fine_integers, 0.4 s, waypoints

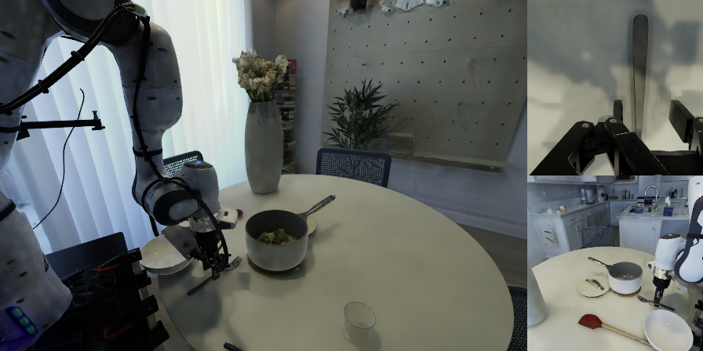R 387 -6 27, -1 0 -100, -14 99 1, 44. Camera 188 -584 584, 52 76 -39, 82 -57 -2
38746,-644,2729,2186,-31226,-89,4449

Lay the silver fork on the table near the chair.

39352,-823,1129,2539,-31340,-49,4493
